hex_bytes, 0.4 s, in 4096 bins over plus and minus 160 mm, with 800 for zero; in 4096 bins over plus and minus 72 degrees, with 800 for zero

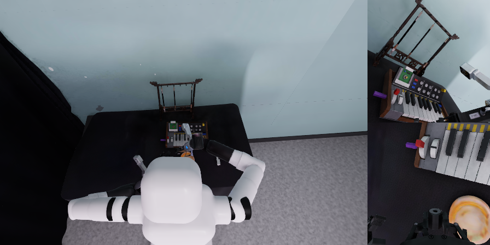R -44 1153 562, -43 88 21, 90 39 21, 24. L -122 1110 526, 43 11 89, 72 -64 -27, 35. Camera 1257, -1 82 57, 100 1 0

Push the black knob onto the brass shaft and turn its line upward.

8347857E684B82BB8DFFF8008008008008008007C6
